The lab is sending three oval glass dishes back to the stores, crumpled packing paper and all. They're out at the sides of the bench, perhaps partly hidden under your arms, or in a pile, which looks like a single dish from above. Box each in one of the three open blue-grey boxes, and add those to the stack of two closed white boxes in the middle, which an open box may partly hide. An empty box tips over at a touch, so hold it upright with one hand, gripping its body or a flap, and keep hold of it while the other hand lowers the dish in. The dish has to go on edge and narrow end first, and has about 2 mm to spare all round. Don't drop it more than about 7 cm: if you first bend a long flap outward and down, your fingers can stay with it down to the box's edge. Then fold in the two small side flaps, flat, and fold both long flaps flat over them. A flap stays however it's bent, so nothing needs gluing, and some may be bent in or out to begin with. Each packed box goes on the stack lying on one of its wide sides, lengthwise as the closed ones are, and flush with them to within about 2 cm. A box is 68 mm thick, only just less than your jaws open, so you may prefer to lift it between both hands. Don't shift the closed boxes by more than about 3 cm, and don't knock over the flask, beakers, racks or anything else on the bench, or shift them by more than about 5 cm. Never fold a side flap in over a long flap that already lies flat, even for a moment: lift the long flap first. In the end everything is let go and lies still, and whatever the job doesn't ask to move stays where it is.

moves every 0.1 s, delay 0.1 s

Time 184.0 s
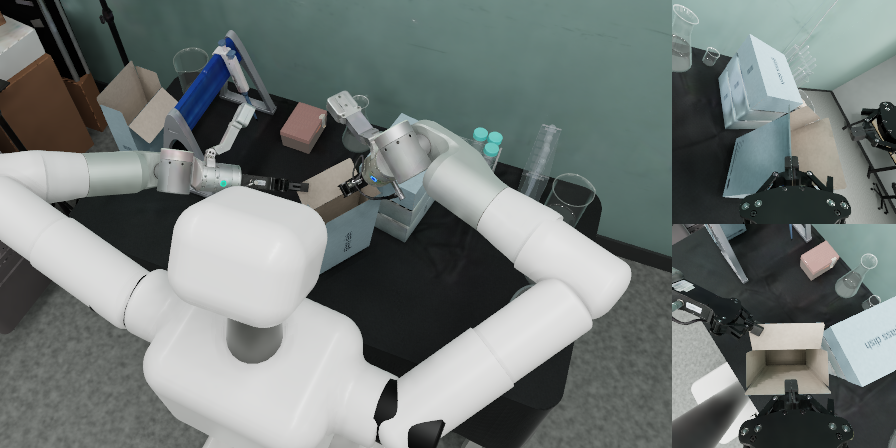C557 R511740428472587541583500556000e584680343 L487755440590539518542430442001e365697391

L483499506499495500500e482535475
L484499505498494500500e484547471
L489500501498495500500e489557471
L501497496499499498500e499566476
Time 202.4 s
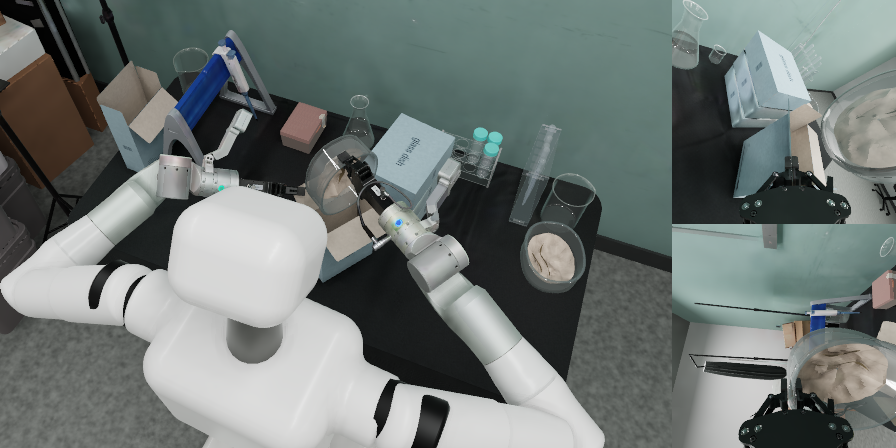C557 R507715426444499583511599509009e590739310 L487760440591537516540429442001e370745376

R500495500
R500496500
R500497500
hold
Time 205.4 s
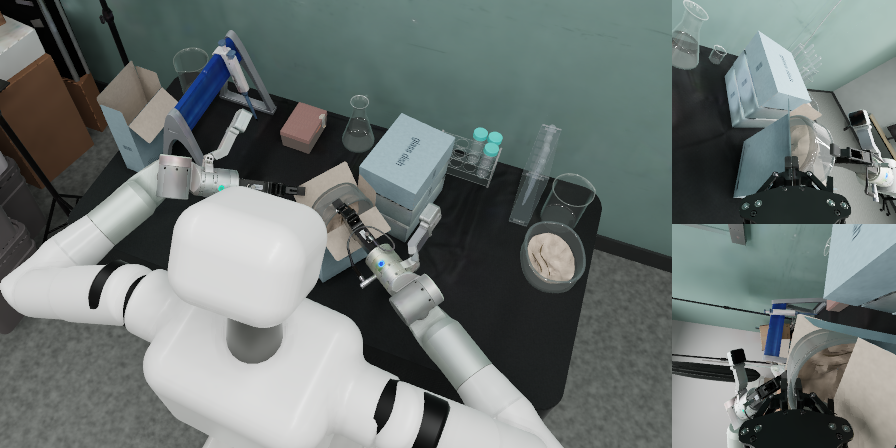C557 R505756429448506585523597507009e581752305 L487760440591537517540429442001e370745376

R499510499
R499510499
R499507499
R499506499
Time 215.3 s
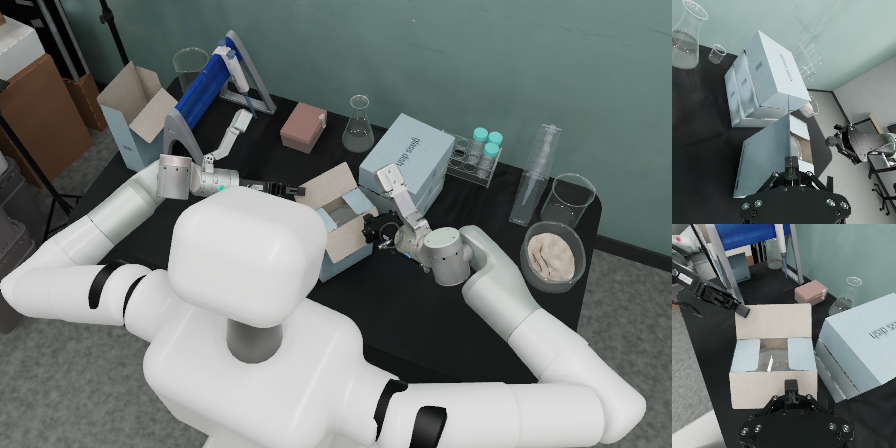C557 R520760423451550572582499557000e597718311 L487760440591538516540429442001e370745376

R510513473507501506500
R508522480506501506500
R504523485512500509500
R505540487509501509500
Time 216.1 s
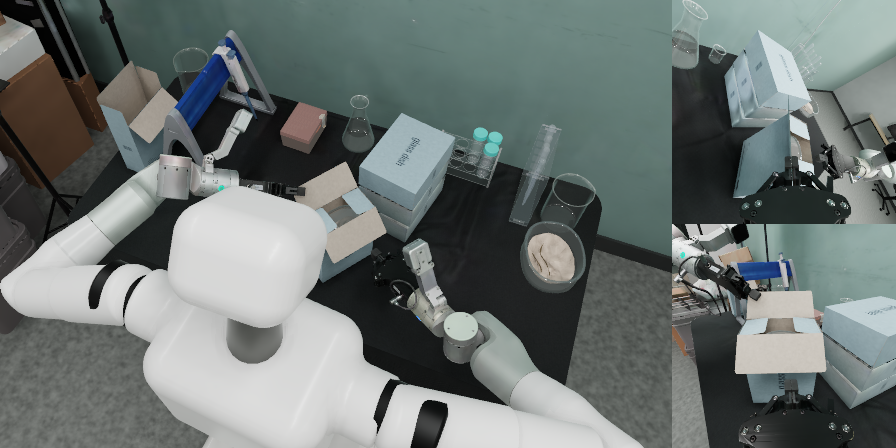C557 R523779415445515582583499556000e594728303 L487760440591538516540429442001e370745376

R483520519502500503500
R479509524
R487489515
R497478504e501497495
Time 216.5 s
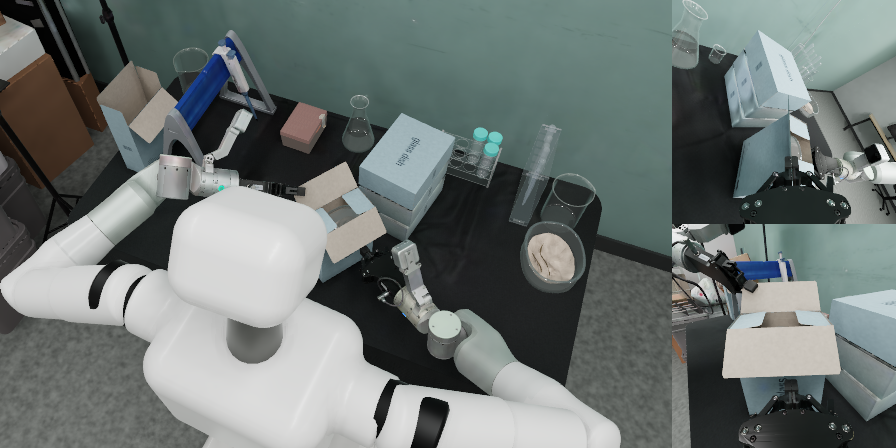C557 R517782421444514582583501556000e593733308 L487760440591538516540429442001e370745376

R504474496e504491486
R506474492
R505473493
R505470496
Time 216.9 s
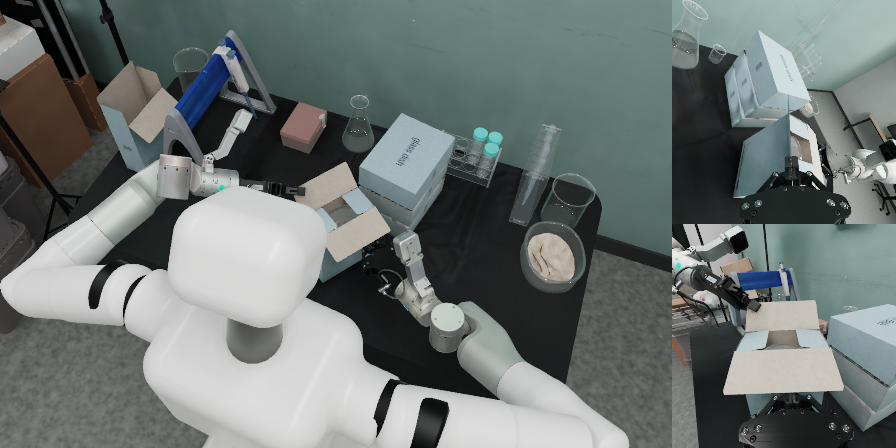C557 R518772419444514582583501556000e594729305 L487760440591538516540429442001e370745376

R501469500500499499500
R499469503
R494471510497500497500
R491475514495500495500
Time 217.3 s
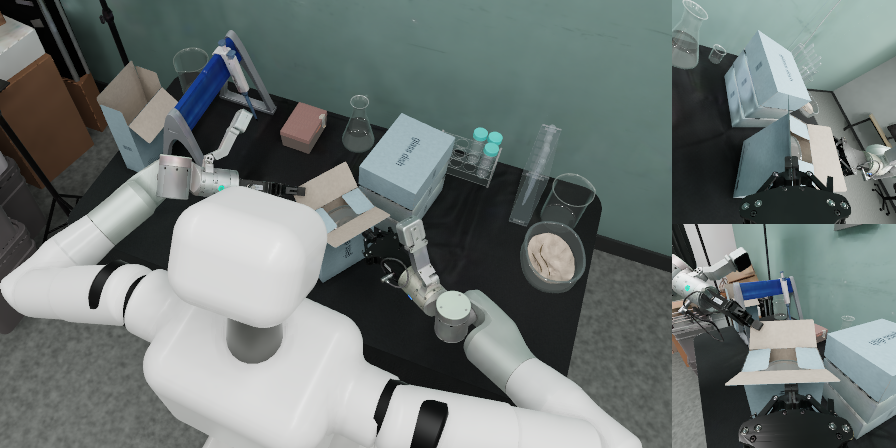C557 R518761421445521581583502556000e596725305 L487760440591538516540429442001e370745376

R486477519494499494500
R483481522493499494500
R481487524493499494500
R480494525493499494500
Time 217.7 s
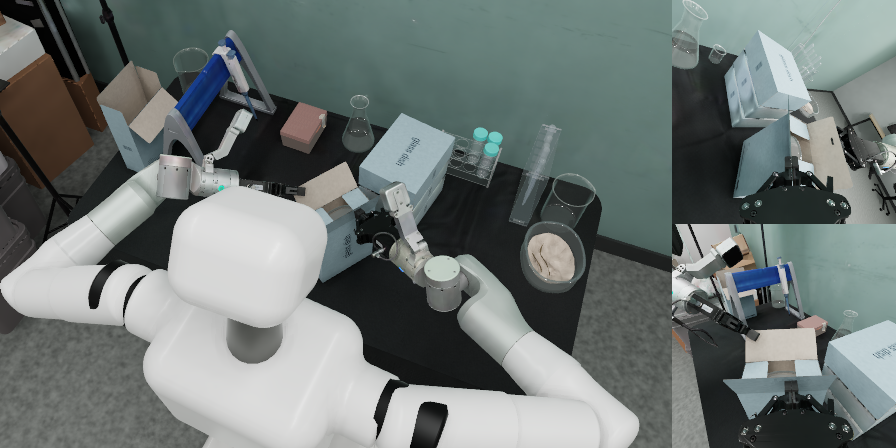C557 R512758429448536577583501556000e595725316 L487760440591538516540429442001e370745376

R482503524492499494500
R483508522492499494500
R487513517492499494500e488508531
R489516513493499494500e489508526
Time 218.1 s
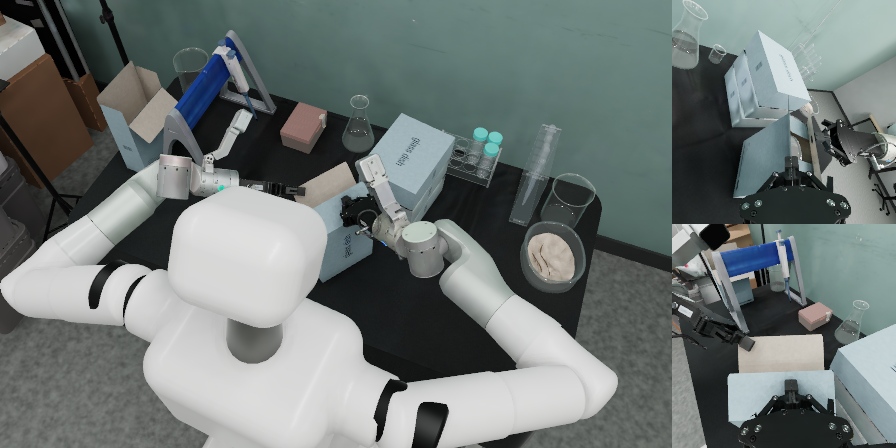C557 R508762436451549572583500556000e592726327 L487760440591538516540429442001e370745376

R494515507496500497500
R496513502
R510496491
R520481481
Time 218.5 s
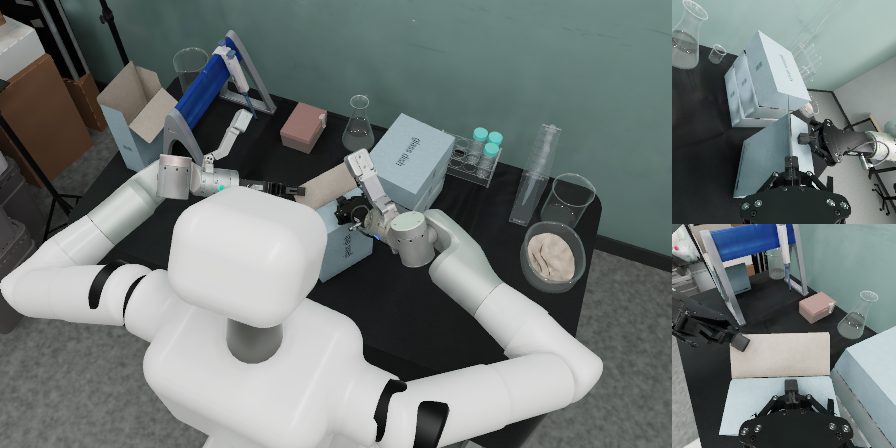C557 R507766437452553570582501557000e591726329 L487760440591538516540429442001e370745376

R528471479
R529469480
R519481488
R508493498
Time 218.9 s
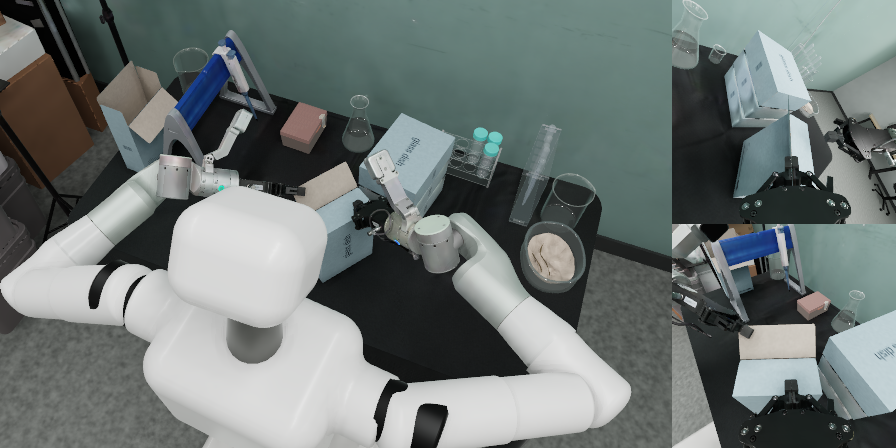C557 R517755430452553570583500556000e596721320 L487760440591538516540429442001e370745376

R500499500
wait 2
R510491494 L503498496503501502500
R521481489 L506496492505501503500
R528477491 L508495491506502504500
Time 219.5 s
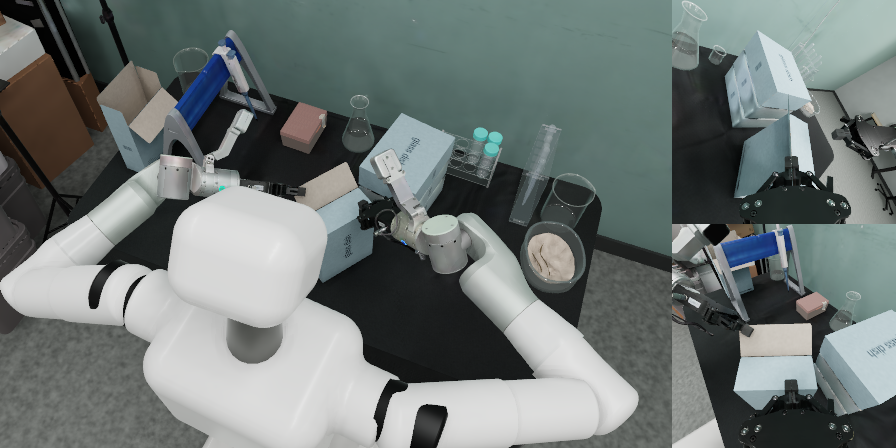C557 R520752427451553569582501557000e597719316 L487760439590539518541432439001e370745377

R525479487498498498500 L508494492508506504500
R522482482496495496500 L509494492511510505500
R516487481495492494500 L509494493511512506500
R509494480493490492500 L509494494511512506500
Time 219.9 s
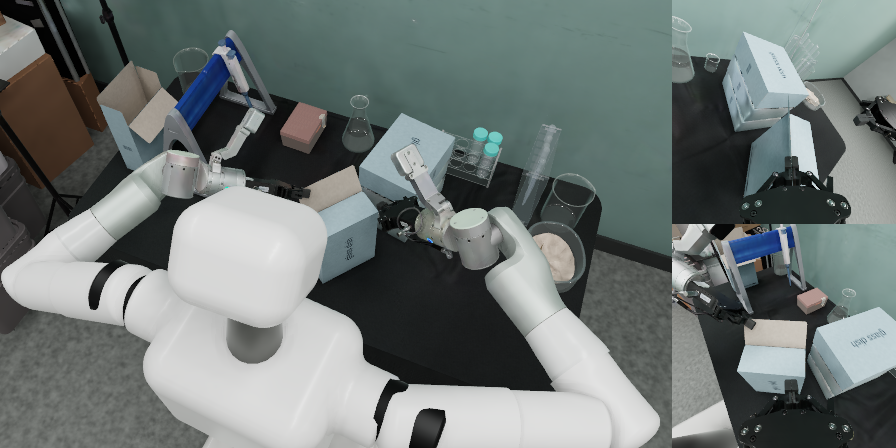C557 R527746418448561559576501565000e598713310 L490758437588545513538447424001e371742382

R504496489496494495500 L509494495512511505500
R502497499 L509494496512511505500e501484519
L509494495511511504500e501483518
L508494495512511504500
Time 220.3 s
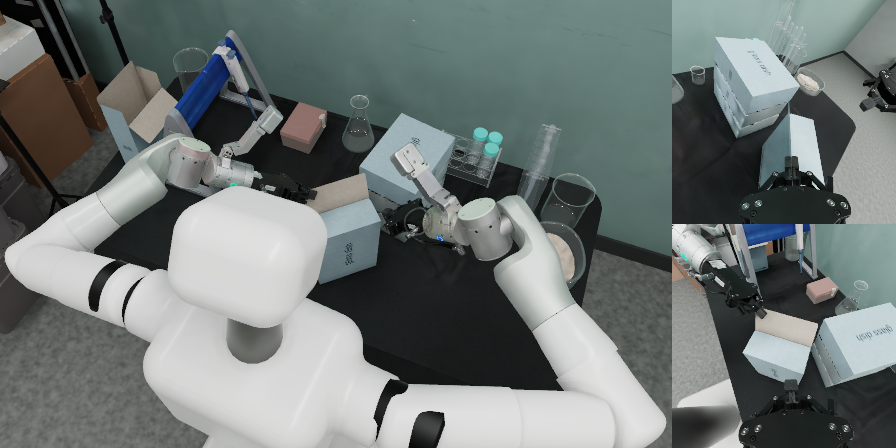C557 R528746416448564556574500568000e598711309 L493757437586550509531462413001e372738388

L508495493512512503500
L507495492513512502500
L507495493513511501500
L508495492512511501500
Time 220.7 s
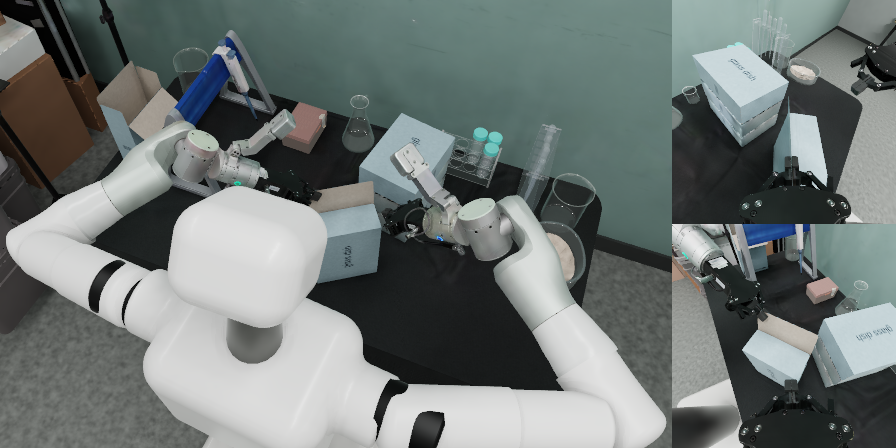C557 R528746416448564556574500568000e598711309 L495757435585553505518481403001e373734393

L508495492512511502500
L508495491513512502500
L507496491513512500500
L507497491512512499500
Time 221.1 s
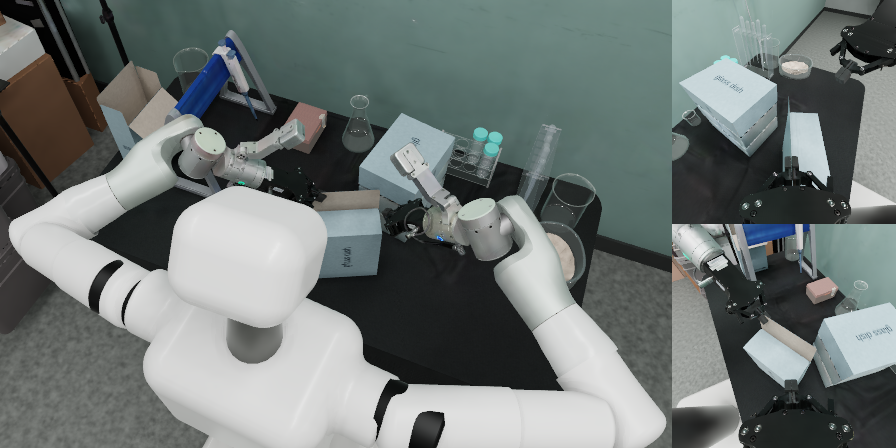C557 R528746416448564556574500568000e598711309 L498756433584554502501503400001e374732396

L506498491512512499500
L506498492512511498500
L506498493512511498500
L506498493512511498500
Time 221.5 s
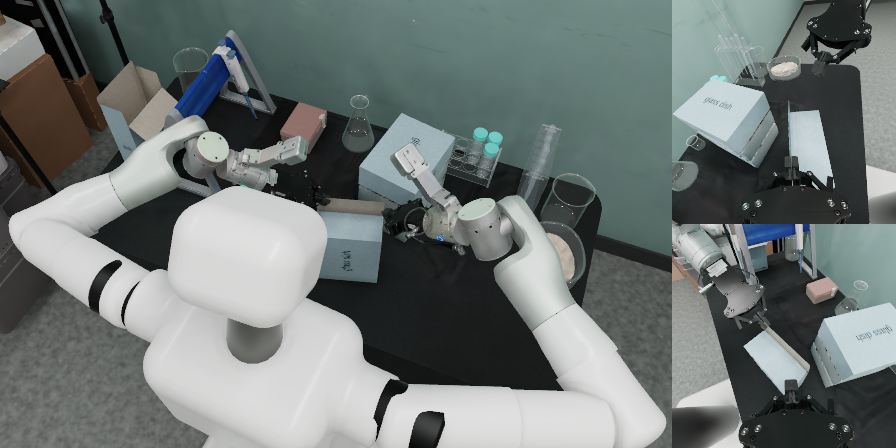C557 R528746416448564556574500568000e598711309 L500756431585553499486522403001e374731397

L506498494513511498500
L505498493512512497500
L505499493511512496500
L505501494511511495500
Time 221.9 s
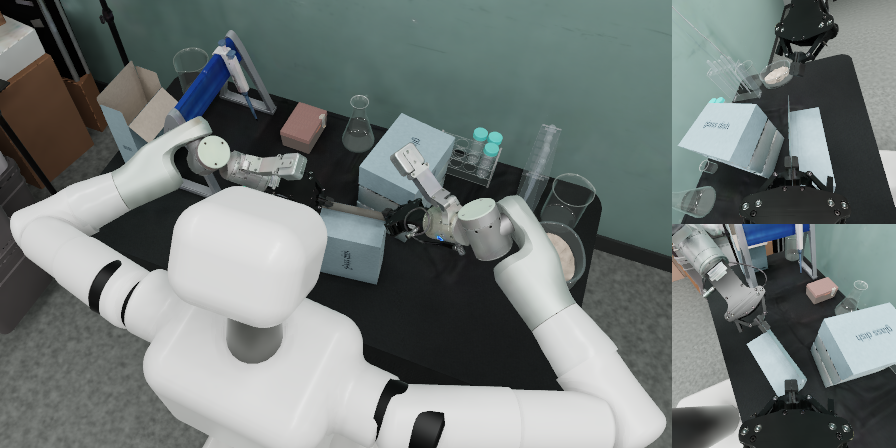C557 R528746416448564556574500568000e598711309 L501756430587549495472540413001e374731397

L505501494511511495500
L504501494511511495500
L504501494511511494500
L504502494511511494500
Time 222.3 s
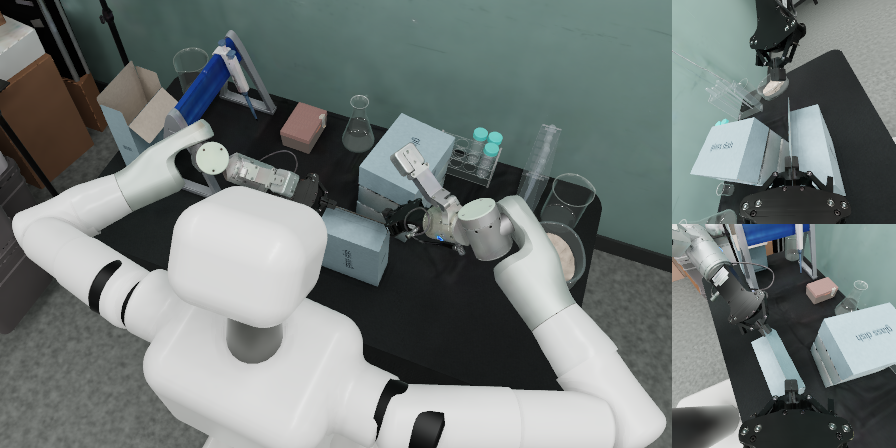C557 R528746416448564556574500568000e598711309 L503757429589544490464558427001e375733397

L505502496509510496500
L506502498507509497500
L506502500502506499500
L505503502498502501500
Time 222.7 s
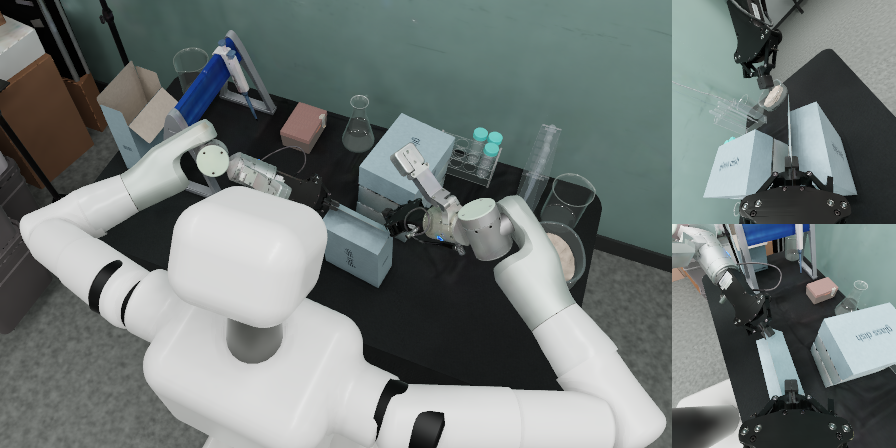C557 R528746416448564556574500568000e598711309 L504757430590542486460565435001e377735398

L505502502497501502500
L505502501497502502500
L505502501497502502500
L503502499
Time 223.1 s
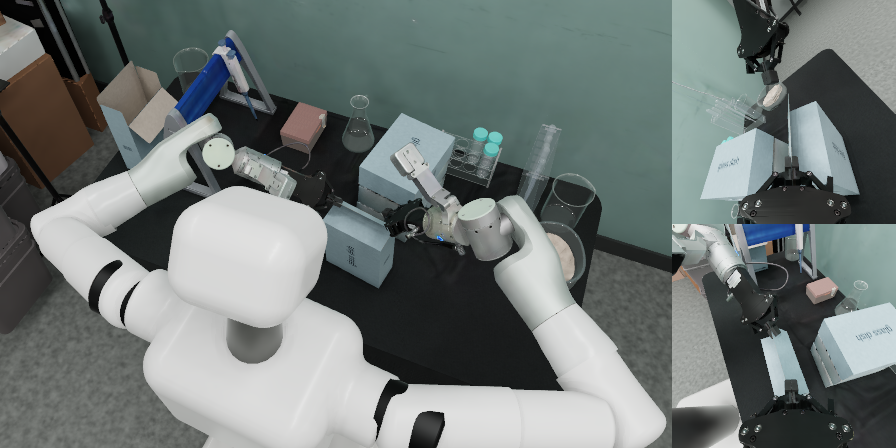C557 R528746416448564556574500568000e598711309 L506758432589543484458561433001e380736400

L501501497
L500501496
L501501495
L501501495
L501501495
L500501496
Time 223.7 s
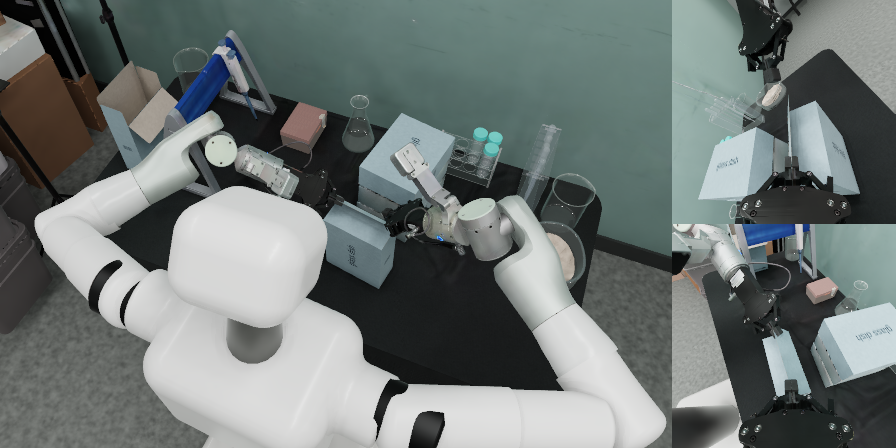C557 R528746416448564556574500568000e598711309 L506758432589543484458561433001e381737401

L500501497
L500501498
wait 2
R500504508 L500501499500500500514
R500509516 L500501499500500500514
R497512519 L487492503500500499510
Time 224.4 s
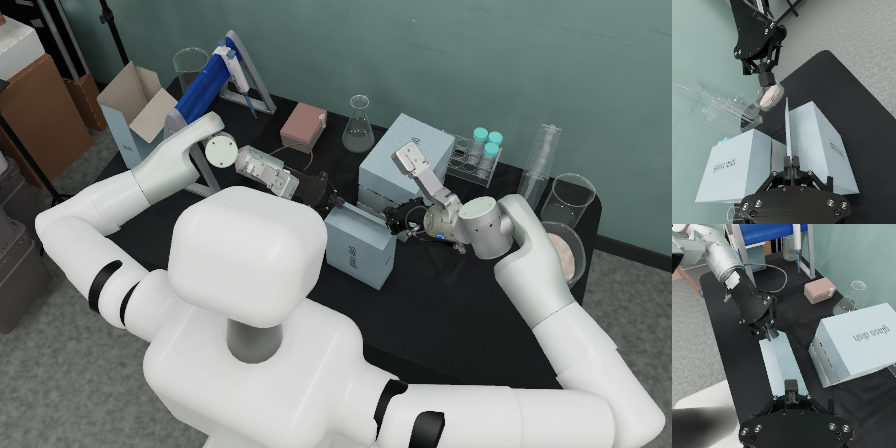C557 R529747420449564557574499567000e598712311 L506759431588544482456560433012e380736401

R496513518 L474483508
R497508510 L479488510
R497508511 L480490510500498501500
R497510516 L475488509
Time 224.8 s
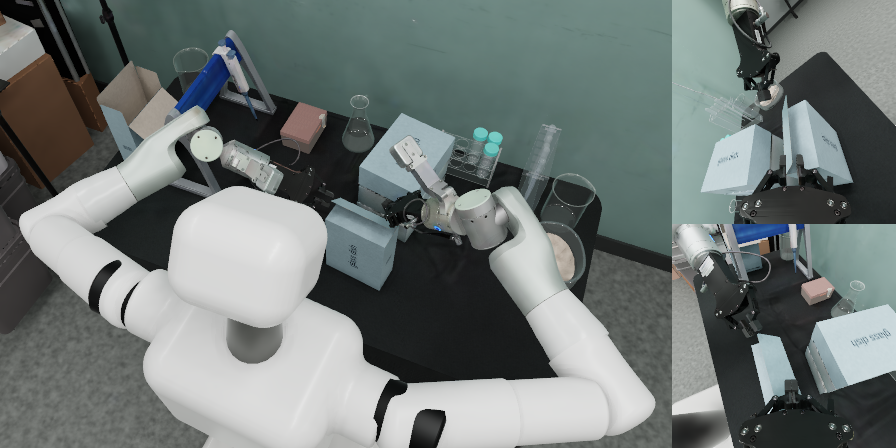C557 R529750426449564557574499567000e597713317 L498755432588544481456559432014e377732399

R496513516 L478493516495499504518
R496513514 L485502518490499507518
R492514502 L494504521487498508512
R489514491 L497508521486498509500
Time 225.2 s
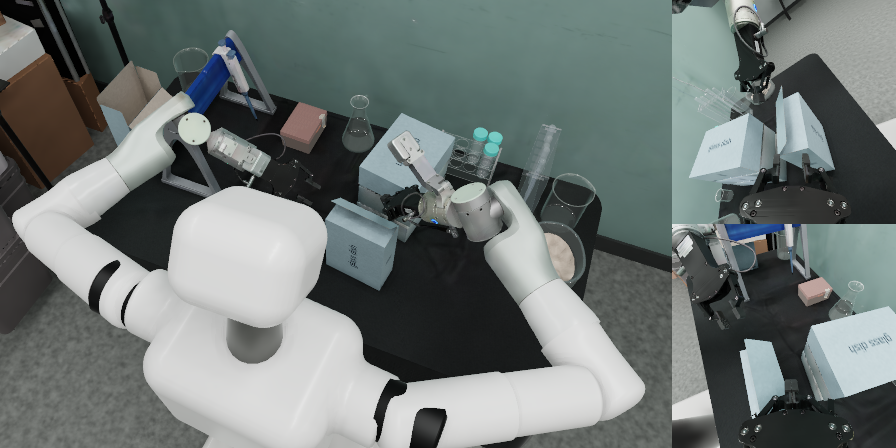C557 R527756430448564557574499567000e597715321 L490757437582550473450541424031e379730402

R487515483 L500510519486498508500
R488515481 L501512518485498508500e521495520
R489517482 L502517515485499509500e522492520
R490519485 L501522513486499510500
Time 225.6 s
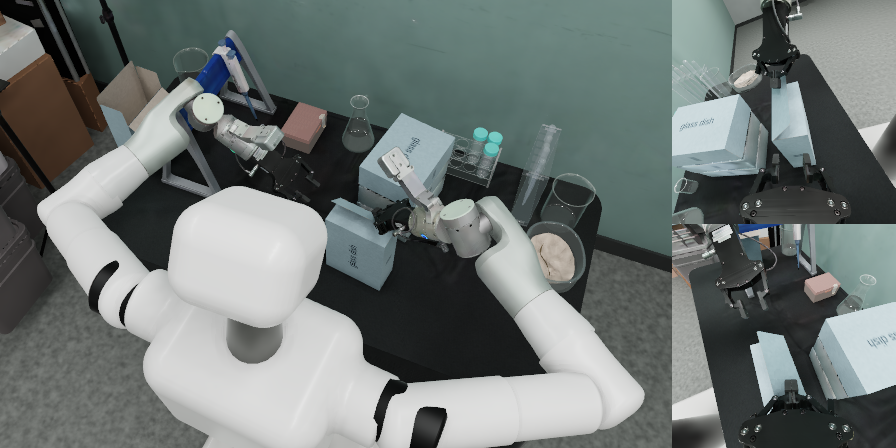C557 R523761424448564557574499568000e597717318 L490764442575554462446516417031e387730409

R495519490 L505527508485498510500
R497516494 L506532505485498510500
R499510498 L503521504492499506500
R510494494 L503519504494499506500
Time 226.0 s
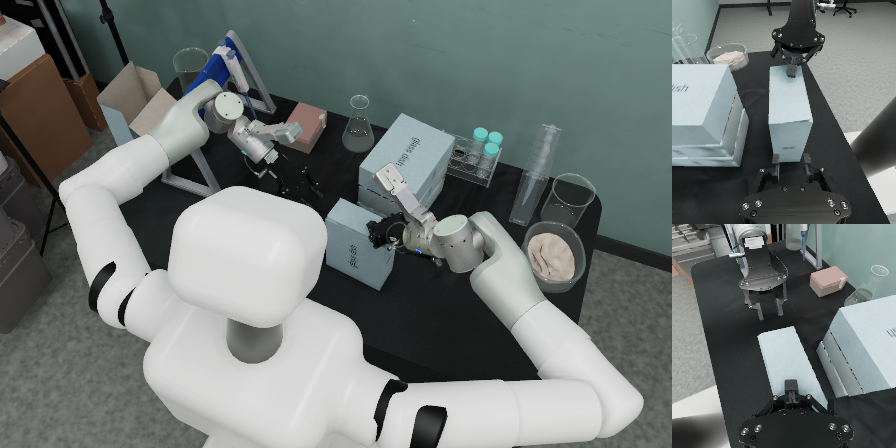C557 R522766422448564556573500568000e597717315 L492775442569555452447494416031e396726416

R520481490499499501500 L505523502490499506500e522483515
R523478491 L504527501491500507500
R527487491499498503500 L502529503492499508500
R531495487496495506500 L505529502490499508500
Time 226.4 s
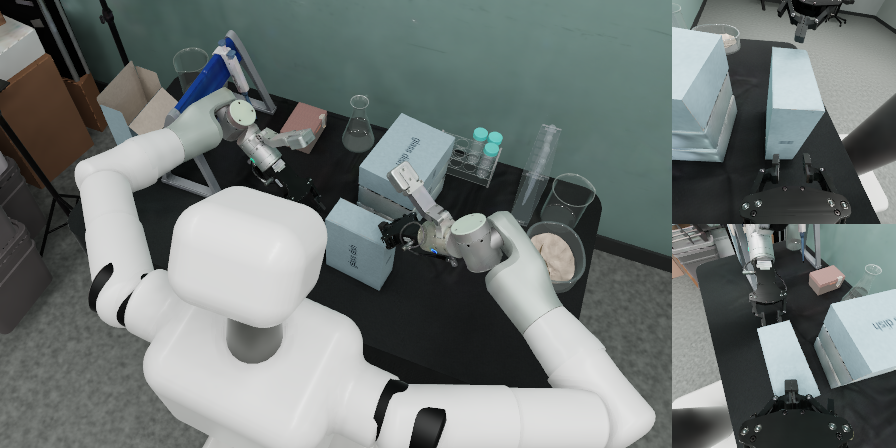C557 R528760417443563553570504571000e598715310 L493784441566552445448479417031e405721420

R534500490496497505500 L503529502491500509500e550469516
R529511493496496507500e499504492 L499518506497500507500e538474511
R524522492495494509500 L494510508501501505500
R520523494495496507500 L497502507
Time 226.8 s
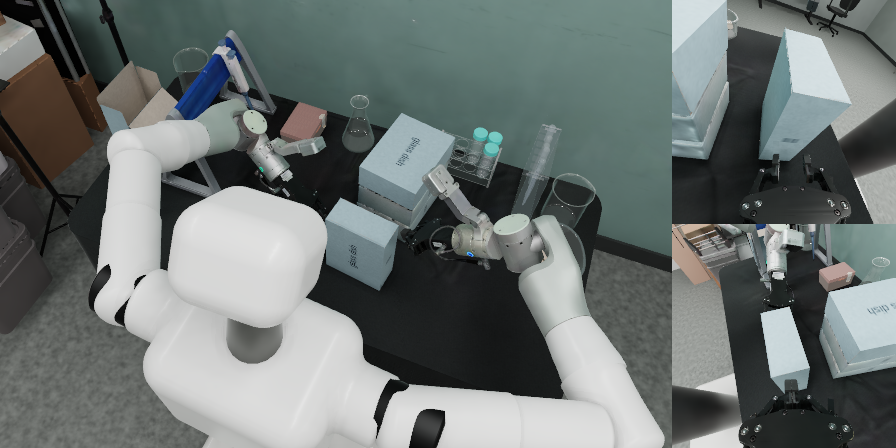C557 R541763413433560545564515576000e598715307 L494791440562552441450468419031e418713425

R508527498496496505500 L500499504
R500533501496496506500 L502499504e497503499
R498538501495496506500 L502499504e495504499
R498527501497497504500 L503497504
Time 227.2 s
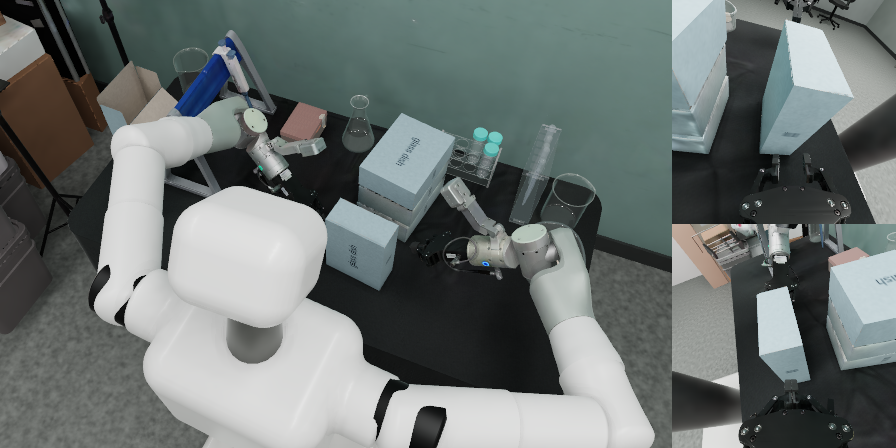C557 R543775413426556538558524578000e597719311 L494791441561553441449469420031e419711425

R497521502498497503500 L500499503
R497520501498497503500 L499500502
R497520501498498503500
R497517501498498502500
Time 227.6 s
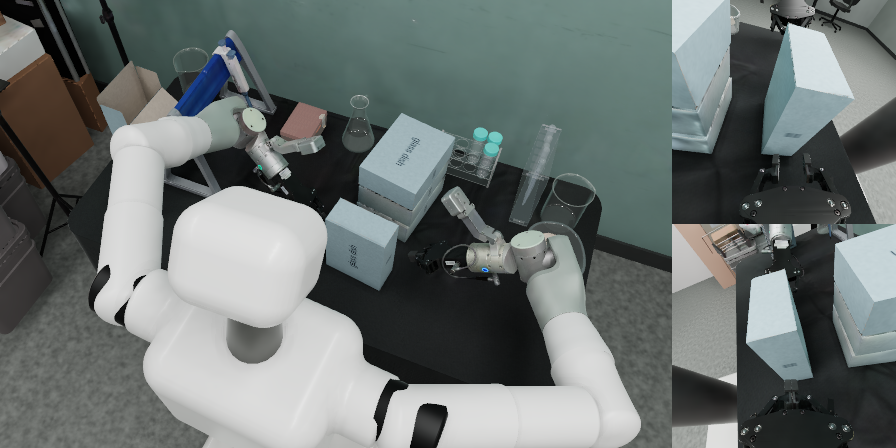C557 R543783414423554534554527579000e596722315 L494791441562553442450469419031e419711425

R498513500498499502500
R498510500
R498509500499499502500
R497508500
